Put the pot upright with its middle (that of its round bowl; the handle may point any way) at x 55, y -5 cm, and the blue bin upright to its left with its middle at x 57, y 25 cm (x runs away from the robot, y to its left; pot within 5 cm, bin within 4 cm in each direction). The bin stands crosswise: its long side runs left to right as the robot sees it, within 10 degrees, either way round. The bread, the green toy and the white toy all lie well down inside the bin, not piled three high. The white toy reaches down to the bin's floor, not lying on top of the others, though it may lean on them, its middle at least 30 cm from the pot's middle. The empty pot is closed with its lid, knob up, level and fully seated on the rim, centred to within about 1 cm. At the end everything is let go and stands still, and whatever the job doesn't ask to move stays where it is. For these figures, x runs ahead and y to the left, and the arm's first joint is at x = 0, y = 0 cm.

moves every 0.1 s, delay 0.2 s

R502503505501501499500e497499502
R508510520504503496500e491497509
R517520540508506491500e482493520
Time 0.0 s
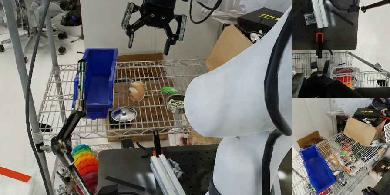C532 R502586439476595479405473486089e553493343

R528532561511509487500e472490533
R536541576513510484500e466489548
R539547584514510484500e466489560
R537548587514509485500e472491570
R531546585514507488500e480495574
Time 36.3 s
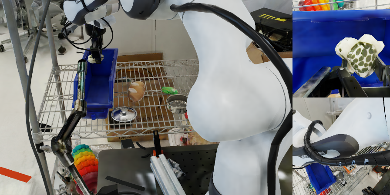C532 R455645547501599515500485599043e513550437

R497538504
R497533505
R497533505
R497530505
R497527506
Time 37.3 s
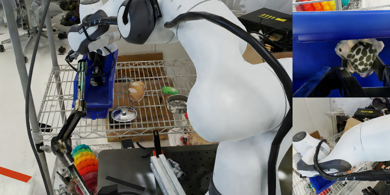C532 R455668547501599515500485599043e512564439

R498507505
R498508505
R498508504
R498510504
R498508504
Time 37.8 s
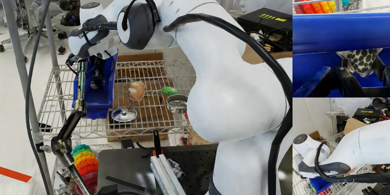C532 R455672547501599515500485599043e511567439

R498505504
R498503504
R498501504
R499500503
R499501503
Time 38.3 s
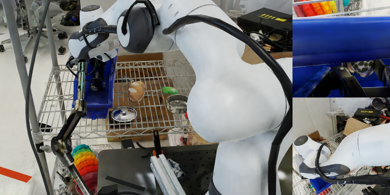C532 R455673547501599516500484599043e511569439

R499501503
R499501503
R499501503
R499501503
R499501502
R499501502
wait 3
R500501501500500500514
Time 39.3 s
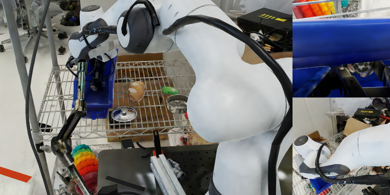C532 R454673548500599516500484599043e511569439

R500501501500500500511
R500501500500500500511
R500500500500500500506
hold
hold
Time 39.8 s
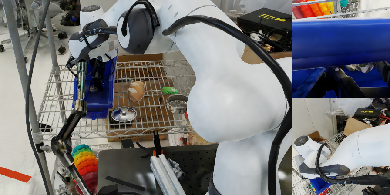C532 R454673548500599517500483599054e511570439

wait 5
R500486500
R500472500
R501452499
R502435497
R505424492
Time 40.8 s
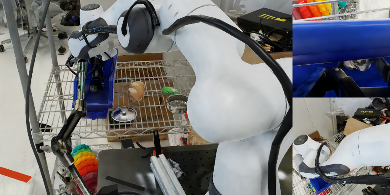C532 R453667551499598519500481598054e511565439

R508419486496500499500
R519422478495500498500
R530427472494501499500
R543453466494501499500
R552476461494502499500
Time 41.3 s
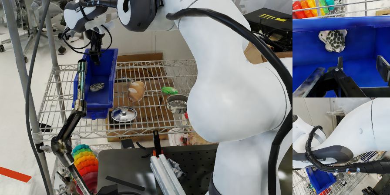C532 R455639553500598522501478598054e514550437

R555494457494502500500
R541502462495500500500
R539505461496500501493
R539506460497500501494
R543506459498500501495
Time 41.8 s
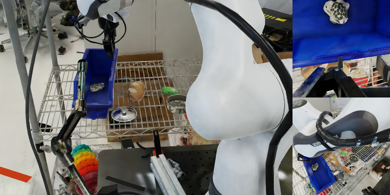C532 R470636548502598519505481598052e520534434

R535503464
R536502462
R537501460498500501500
R541503458
R533500463
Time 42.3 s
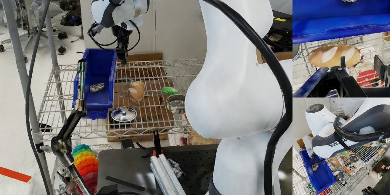C532 R484641540502598519507481598047e526525430

R533501461499499501494
R534501459499499501494
R537503456500499501495
R530500462
R531500460499499500500
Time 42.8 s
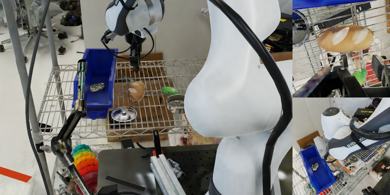C532 R495644532502598519510481598041e530519427

R532500459
R536501456500499500500
R529499462
R530500461500498500495
R531500459500498500495
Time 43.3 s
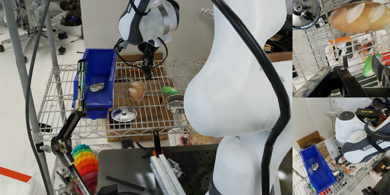C532 R507648522503598519514481597040e534514423

R534501456
R527499462
R529499461500498500500
R530499460
R532500459500498500500
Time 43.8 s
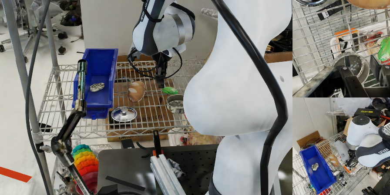C532 R518652513503598519516480597036e537510419

R526499464
R521502469
R516505474500497500500
R513507478
R511508480
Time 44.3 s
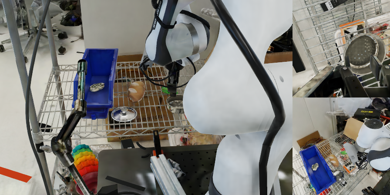C532 R527655505504598519517480597036e539508418

R508506484
R505507488
R502508492
R501509494500497500500
R501510495
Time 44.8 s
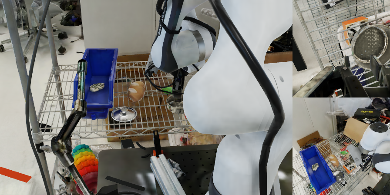C532 R530658502504598520517480596036e540509418

R500510496500497500500
R499509497500497500500
R499506497500497500500
R498503498500497500500
R498501498500497500500
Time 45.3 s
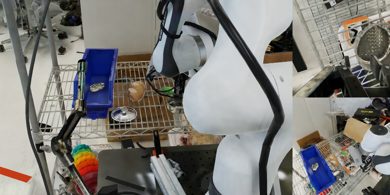C532 R531661501503598519518480596036e540510420

R498499499500497500500
R498499499500497500500
R498499499500497500500
R498499498500497500500
R498499498500497500500
R498500498500497500500
R498500498500497500500
R498500498500497500500
R499500498
R499500498
R499500498
R499500498
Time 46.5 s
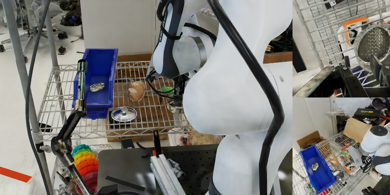C532 R530662502503598520517480597036e540511420

R499500498
R499500498
R499500498
R499500498
R500500498
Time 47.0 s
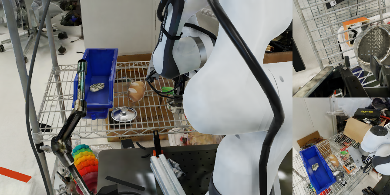C532 R530662502503598520515480597036e540511420

R500500498
R500500498
R500500498
R500500498
R500500498
R501508500
R501515502
R501521504
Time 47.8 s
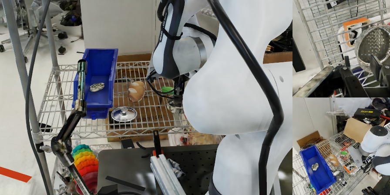C532 R530662501503598520515480597036e540511421

R502525506
R502524509
R502522512
R503520513
R503519513
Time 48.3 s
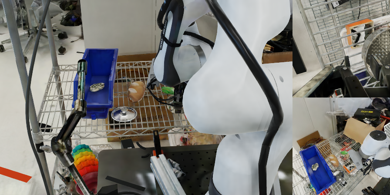C532 R530669500502598519515481597036e539515425

R503513512
R503508510
R503504509501501499464
R503501509501501499464
R503501508500501499466
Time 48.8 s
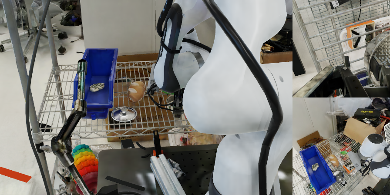C532 R530674502502598519515481597034e539519428

R503501507500501498476
R503501506500501498485
R503502506500501498493
R502502506500501498493
R502502506500501499493
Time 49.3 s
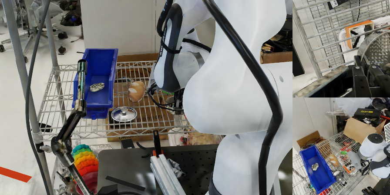C532 R530673502502598520515480597006e539519428

R502502506
R502502506
R502502506
R502502506
R502490505
R502478503
R513465496
R525454489
R537456481
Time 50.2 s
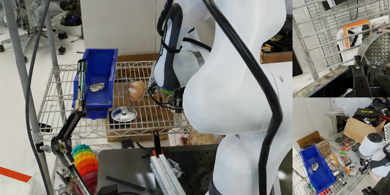C532 R532671505502598521515479597006e541517427

R544463472
R544472466
R540488465
R533499468
R526505474
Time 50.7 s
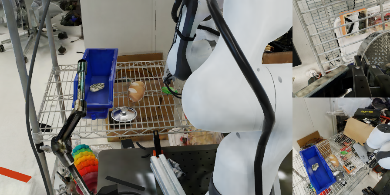C532 R547663501504598520516479597006e547512422

R514510481
R505513487
R499515492
R498515494
R499511496
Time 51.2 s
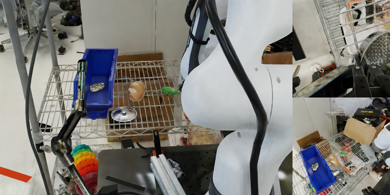C532 R555667495503598519516480597006e551512422

R500508498
R500506500
R500505502
R500506502
R500507503
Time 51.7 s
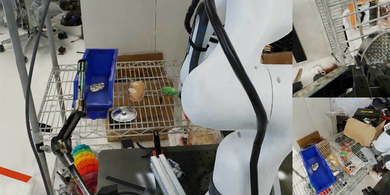C532 R555672493502598519516481597006e551515425

R500506502
R500503502
R500501502
hold
hold
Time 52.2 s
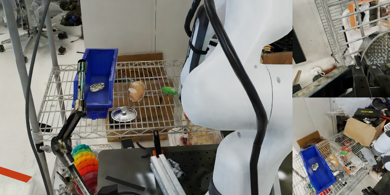C532 R555673494502598520516480597006e551516427

R500501501500499499523
R500501501500499499523
R500501500500500499523
R500500500500500499514
R499499500500500500505
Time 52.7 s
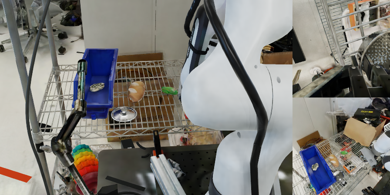C532 R555674494503598520515480597024e551516427

hold
hold
hold
hold
hold
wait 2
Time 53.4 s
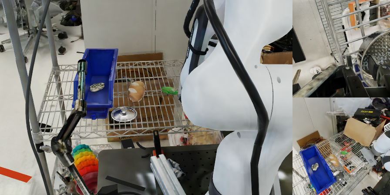C532 R555674494503598519515480597030e551516427

R498487498
R498475495
R486462494
R474453491498500501500
R461460490495500502500
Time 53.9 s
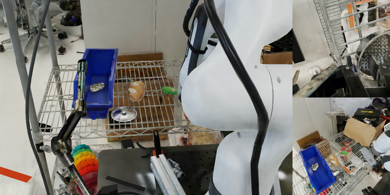C532 R554671495502598521515479597030e550515425

R454471491494501502500
R452482492494501502500
R467491492495502501500
R468495496495502502500
R467496500495503502500
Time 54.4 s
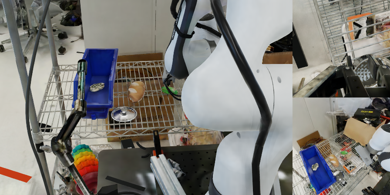C532 R537662495499598517513483598030e547509419

R461496504495503502500
R470497504496503501500
R467498504496503501500
R464500504495503501500
R458502506495503502500
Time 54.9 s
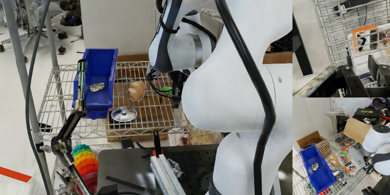C532 R523660497496599514513487598030e543509419

R468503505495503501500
R466503506495503501505
R465504507495503501505
R459503508495503502500
R468503506495503501500
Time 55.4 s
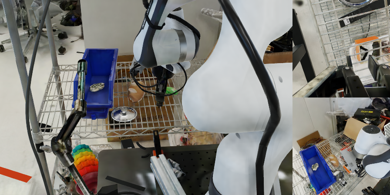C532 R511659498493599510512491599035e539510420

R466504507495504501500
R464504507495504501500
R460504508495503501500
R468504507495503501500
R471504506496503501500
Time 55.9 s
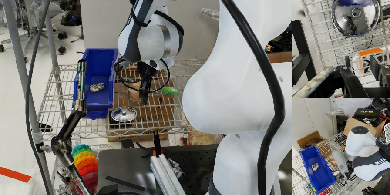C532 R494659501490599506512495599035e535513422

R476504506496504500500
R479504505496504500500
R480504505496503500500
R483504504496503500500
R488504503497503499500
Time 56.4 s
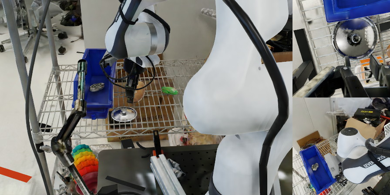C532 R485659502488599504512498599035e532516424

R493507502497504499500
R496510501497504499500
R498512501497503499500
R499513501498503499500
R498513501498503499500
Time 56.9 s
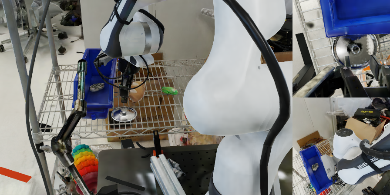C532 R482660503487599502513499599035e531518426

R499510501498503499500
R499507501499503499500
R500505501499503499500
R500503501499503499500
R500503501499503499500
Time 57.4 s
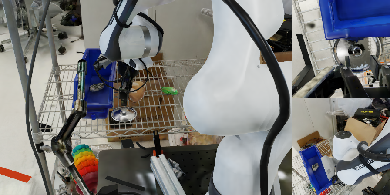C532 R481663503487599501513500599035e531520427

R500503501499503499500
R500503501499503499500
R500503501499503499500
R500503501499503499500
R501503500499503499500
R501502500
R502501500
R503500500
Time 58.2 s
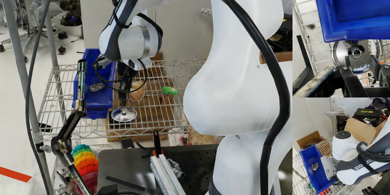C532 R481664503487599501515501599035e530520428

R503500500
R503500500
R503500500
R503500500
R503500499
R503500499
R503500500
R503500500
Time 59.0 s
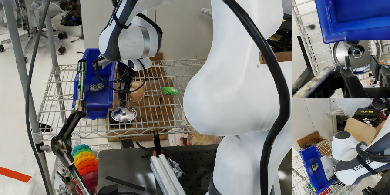C532 R481664503487599501516501599035e530521428

R503500500
R502500500
R502500500
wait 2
R501510500500496499500
R500517500500493499500
R500518500500493499500
R500520502501492499500
R500519503501493500500
R499517504502493500500
R499513505502494501500
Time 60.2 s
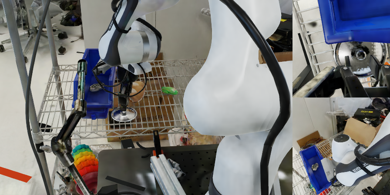C532 R481670502488599498511503599035e529524430

R499511505503495501500
R499510506503496501500
R499509505503496501500
R499509505503496500500
R499508505503496500500
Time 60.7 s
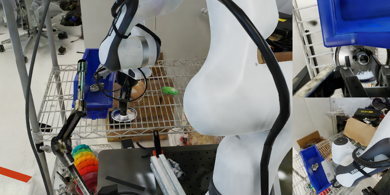C532 R481674502488599498510503599035e529527432

R499508505503497501500
R498507505503497501500
R499505505503497501500
R499504504503497501500
R500503504502497501500
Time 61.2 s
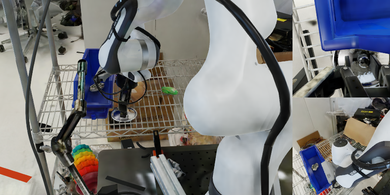C532 R480675502488599498509503600035e528528433

R500503503502497501500
R500503503502497501500
R500503503502497501500
R500503503502497501500
R500503503502497501500
R500503502502497501500
R501503501
R501503500
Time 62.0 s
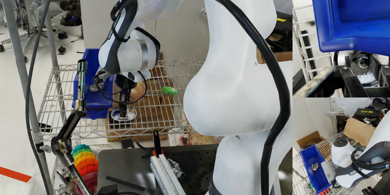C532 R480675503488599499507502600035e528528433

R502503500
R502503499
R502503499
R502503499
R502503499
R502503499
R502503499
R502503498
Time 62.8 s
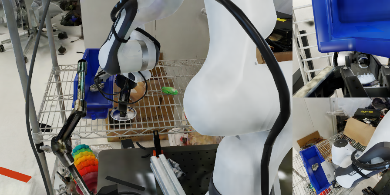C532 R480675504488599500506501600035e528528433

R502503498
R501503498
R501503497
R501503497500501500465
R501503497500501500465
R502503497499500500468
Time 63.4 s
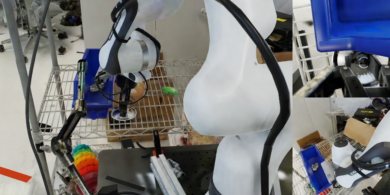C532 R480675504487599501506500600028e528528433

R502503495499500499477
R502504494498500499482
R502504494498500499482
R502504494498500499482
R502504494
R502504494
R502504494
R502504494
R508494494
R514483495
R527470495498501499490
R538456494
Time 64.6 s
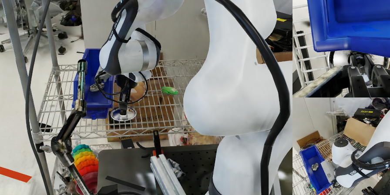C532 R480675505487599501506499600017e529527433

R546451492498502499490
R548450488498503500490
R545454484498504500490
R544464481497504500490
R544471480497505500490
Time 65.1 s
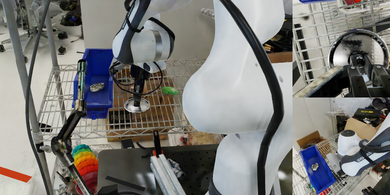C532 R498665508488599503509498600017e537521430

R543477481497505501490
R544480483497506501490
R546482485498506501490
R545482486498506501490
R545483487499506501490
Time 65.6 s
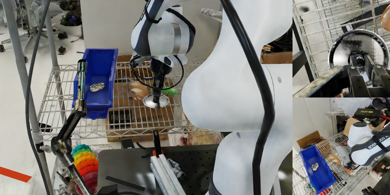C532 R514663507489599502515500599017e544516427

R545483487499506501490
R544483488500506501490
R544483489500506501490
R545482490500506501490
R543483490500506501490
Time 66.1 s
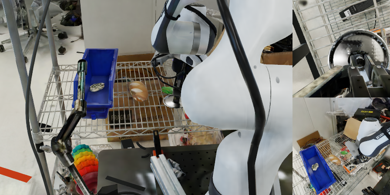C532 R534662506489599502522501598017e551514425

R541483490500506501490
R535483490500505501490
R528484490500505501490
R522484491500504501490
R512484491500503501490
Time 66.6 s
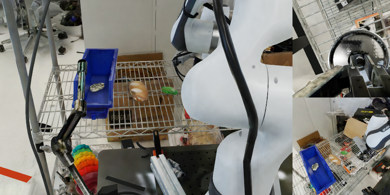C532 R550662506489599503528500596017e556513424

R509484491
R507484491500502501490
R507484491
R508484491500503501490
R508484491500503501490
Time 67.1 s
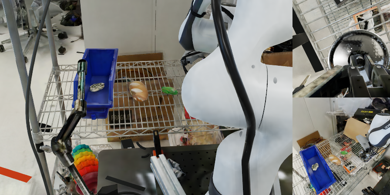C532 R555662506489599503530500596017e558513423

R507484491
R507484491
R504484491
R501484492
R498484492
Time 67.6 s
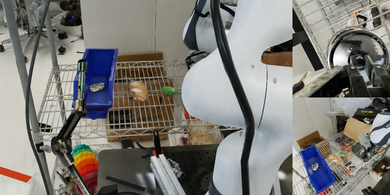C532 R558661505489599503531500595017e559513423

R497484492
R497484492
R497484492
R497485492
R497489493
